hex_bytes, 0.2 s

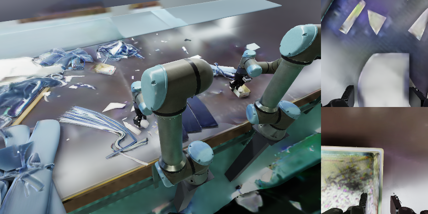R 596 856 981, 0 100 -1, -96 0 -29, 31. L -125 879 671, -1 100 -2, -45 -2 -89, 71. Camera 888, 0 74 68, 100 0 0

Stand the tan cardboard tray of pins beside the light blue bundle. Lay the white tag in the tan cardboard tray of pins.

800800800800800800AB6800800800800800800366
